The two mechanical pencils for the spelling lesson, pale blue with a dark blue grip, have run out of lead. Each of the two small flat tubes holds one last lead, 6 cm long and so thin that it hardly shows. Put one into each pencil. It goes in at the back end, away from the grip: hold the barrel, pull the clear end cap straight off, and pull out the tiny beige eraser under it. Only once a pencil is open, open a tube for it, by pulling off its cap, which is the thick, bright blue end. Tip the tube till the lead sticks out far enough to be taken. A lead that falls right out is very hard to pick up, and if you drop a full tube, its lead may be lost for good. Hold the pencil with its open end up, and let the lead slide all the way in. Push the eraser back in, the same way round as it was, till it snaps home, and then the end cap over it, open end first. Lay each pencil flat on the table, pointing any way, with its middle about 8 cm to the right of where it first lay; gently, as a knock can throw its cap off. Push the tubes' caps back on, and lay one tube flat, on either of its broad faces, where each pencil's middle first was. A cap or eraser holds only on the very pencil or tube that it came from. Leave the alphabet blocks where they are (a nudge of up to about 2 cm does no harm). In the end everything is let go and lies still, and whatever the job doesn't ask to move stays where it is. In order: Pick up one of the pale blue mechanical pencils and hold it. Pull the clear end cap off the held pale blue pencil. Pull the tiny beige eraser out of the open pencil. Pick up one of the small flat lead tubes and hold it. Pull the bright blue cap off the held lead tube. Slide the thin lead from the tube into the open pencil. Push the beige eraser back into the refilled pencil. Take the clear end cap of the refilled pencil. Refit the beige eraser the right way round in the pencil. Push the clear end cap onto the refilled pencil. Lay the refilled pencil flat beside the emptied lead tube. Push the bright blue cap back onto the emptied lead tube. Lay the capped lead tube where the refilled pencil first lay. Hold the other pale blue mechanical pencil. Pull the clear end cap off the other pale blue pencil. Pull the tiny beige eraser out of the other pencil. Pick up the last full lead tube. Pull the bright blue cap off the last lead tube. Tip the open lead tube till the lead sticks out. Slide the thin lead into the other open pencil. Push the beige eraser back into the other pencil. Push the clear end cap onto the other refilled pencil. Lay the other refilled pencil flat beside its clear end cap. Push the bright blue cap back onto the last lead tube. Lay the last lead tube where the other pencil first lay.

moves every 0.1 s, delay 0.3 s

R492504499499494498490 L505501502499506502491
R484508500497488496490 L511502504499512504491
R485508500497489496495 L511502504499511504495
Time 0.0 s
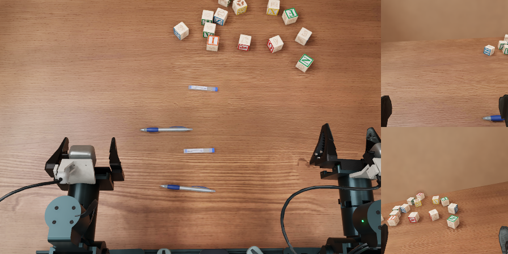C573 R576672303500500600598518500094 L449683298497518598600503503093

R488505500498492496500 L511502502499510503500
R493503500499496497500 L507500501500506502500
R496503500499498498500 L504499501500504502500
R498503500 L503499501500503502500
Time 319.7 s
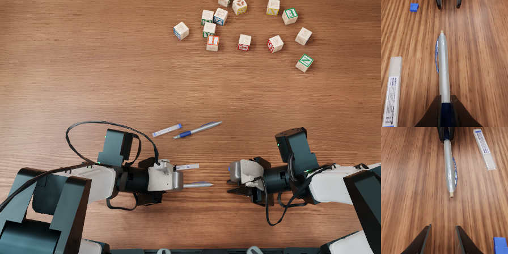C573 R524724280420560495500509600021 L494723281580560501503498400010

R508492506510496505500
R506492507509497504500
R506493508506498504500
R507494508505499503500
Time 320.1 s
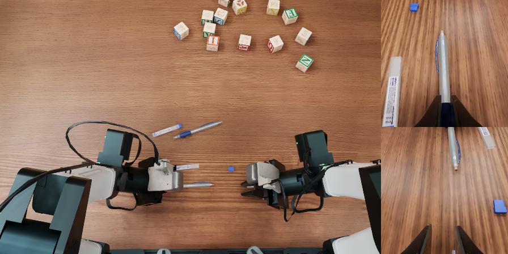C573 R531724279419559495500509600021 L494723281580560501503498400010

R506495508505499503500
R506497506504499503500
R507498506503500502500
R505497505503500502500
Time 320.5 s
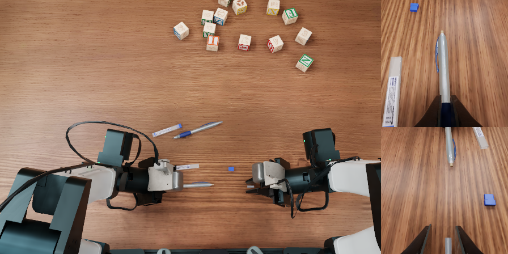C573 R534723281418558496499504600021 L494723281580560501503498400010

R502497504503500502500
R500497503502499502500
R500497503
R499497503
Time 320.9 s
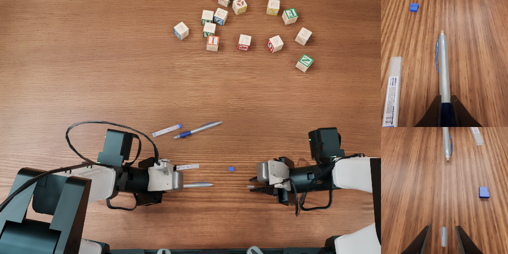C573 R536723281418557498499503600021 L494723281580560501503498400010

R499497503
R499498502
R500498502
hold
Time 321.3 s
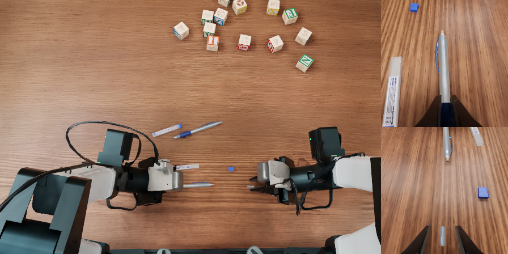C573 R536723282418557497498502600022 L494723281580560501503498400010

hold
hold
hold
hold
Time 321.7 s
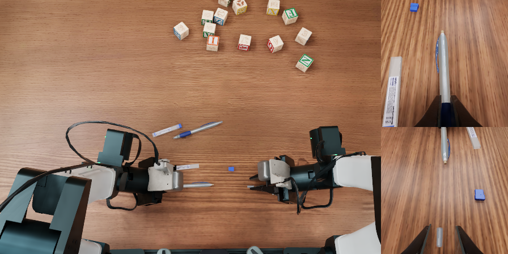C573 R536722282417556498498501600022 L494723281580560501503498400010

R501502500
R502504500
R503506499
R502507500501501500500
R501505500
R501504498
R501504496
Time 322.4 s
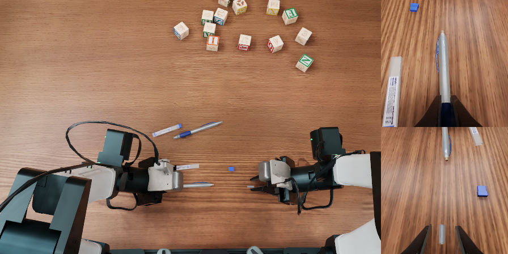C573 R536723282417556497499503600022 L494723281580560501503498400010

R500503496
R500502495
R500502495
R500502495
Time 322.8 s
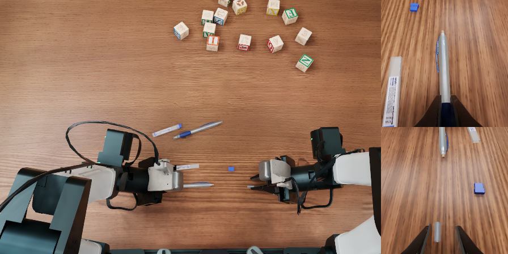C573 R537724283417556498499502600022 L494723281580560501503498400010

R500502495
R500501496
R500501498
hold
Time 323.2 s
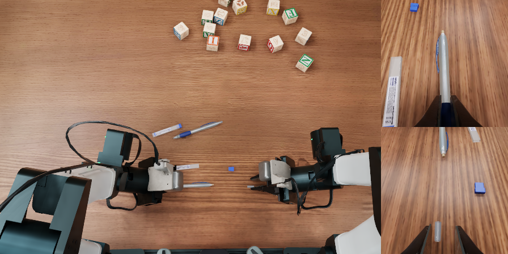C573 R537724282417556499499501600022 L494723281580560501503498400010

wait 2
R500500499499500500495
R500500499499500500495
R500500500500500500495
R500500500500500500495
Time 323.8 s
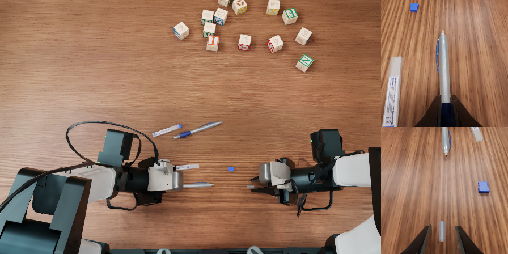C573 R537725282417556498499502600021 L494723281580560501503498400010

R500500500500500500495
R500500500500500500495
R500500500500500500495
R500500500500500500495
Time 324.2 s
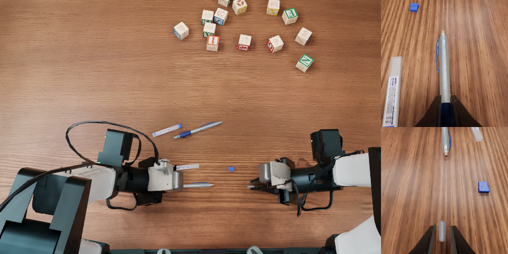C573 R537725282417556498499502600014 L494723281580560501503498400010

R500500500500500500495
hold
hold
hold
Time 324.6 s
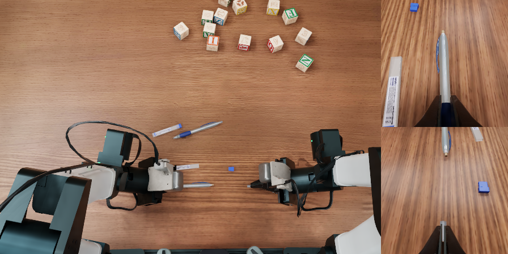C573 R537725282417556498499502600004 L494723281580560501503498400010

R500500500500500500508
hold
hold
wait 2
R499497499498501497500 L500500500500500500514
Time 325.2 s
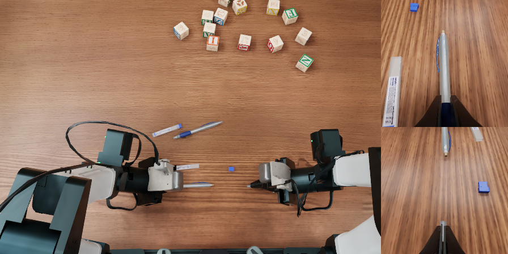C573 R537725282417556498499502600004 L494723281580560501503498400010

R499493499497501495500 L500500500500500500506
R489492503498501482500 L501498500
R478493505501500471500
R472493509502501463500 L501498500
R473494514502504459500 L501498500
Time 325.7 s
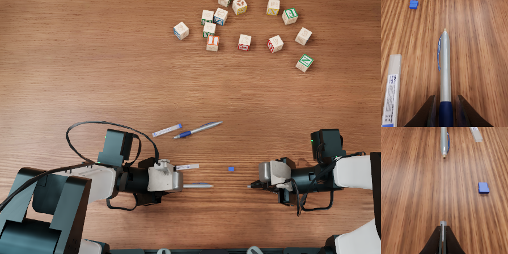C573 R536723281419558497499504600004 L494724281579561501503498400018

R474494520505505463500 L501498500
R474493524509505468500
R482498522508506479500
R488503518507505489500
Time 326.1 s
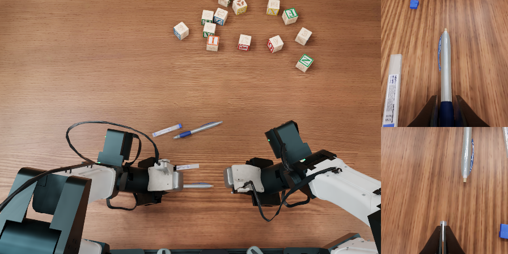C573 R525721278443581488489507599004 L494724281579561501503498400017

R494504514506504494500
R493502510505502497500
R492498510505501499500
R494496510504501499500
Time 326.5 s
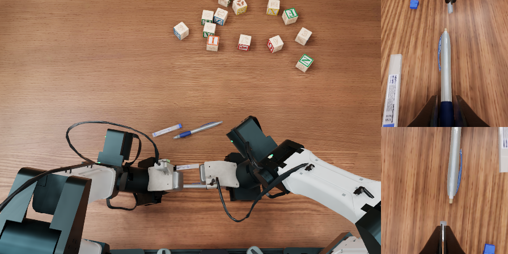C573 R520721281461592492492505600004 L494724281579561501503498400017

R494496509504501499500
R494495509504500499500
R494495509505500500500
R495496508504500500500
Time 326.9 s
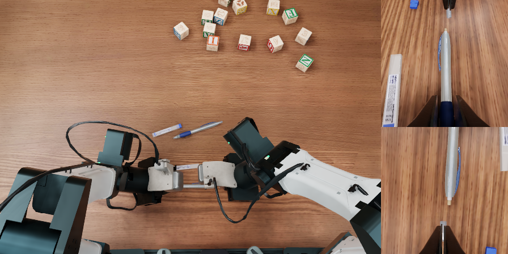C573 R520722281462592493493505600004 L494724281579561501503498400017

R498498505
R498498504
R499499502
hold
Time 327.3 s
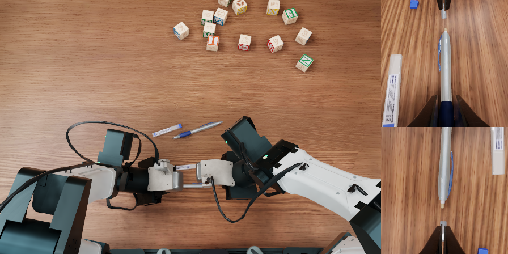C573 R519722282463593495494503600004 L494724281579561501503498400017

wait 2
R498500499
R497501498500501500500
R497502497500502500500
R497503497499503500500
R499504495499503499500
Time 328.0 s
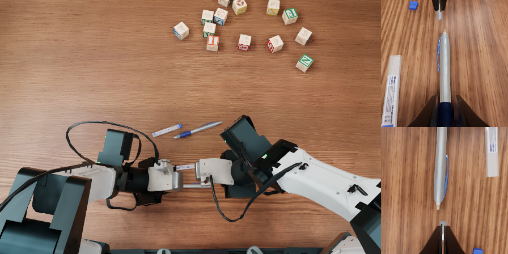C573 R518721283462593497493501600004 L494724281579561501503498400017

R501505494498503499500
R503505495498502499500
R505505495498502498500
R505505495
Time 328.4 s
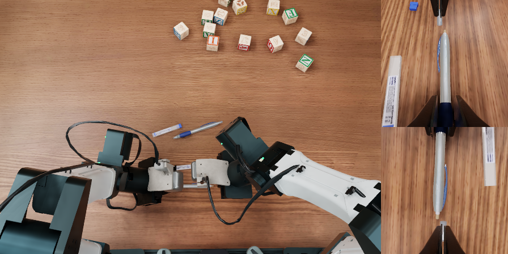C573 R516721283461592498495500600004 L494723281580561501503498400017

R505505495
R505505495
R505505495
R505505495
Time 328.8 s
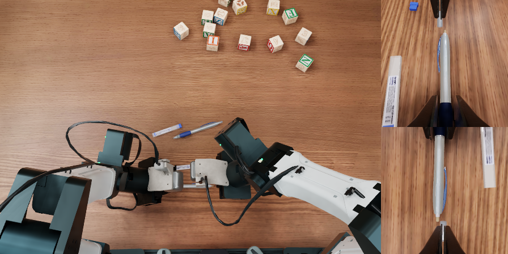C573 R515721283461592499496500600004 L494723281580561501503498400017

R504504496
R503502497
R502501498
R501501498
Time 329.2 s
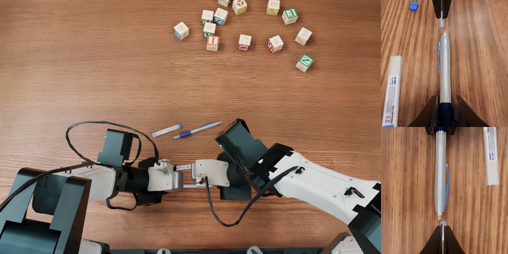C573 R516722283462593498497501600004 L494723281580561501503498400017

hold
hold
hold
hold
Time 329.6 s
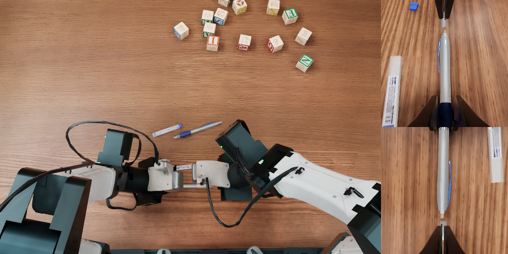C573 R517722282463593498497501600004 L494723281580561501503498400017

hold
R499500500
R499501500
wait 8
R498500501
R498501501
R498501501
R498500501
hold
hold
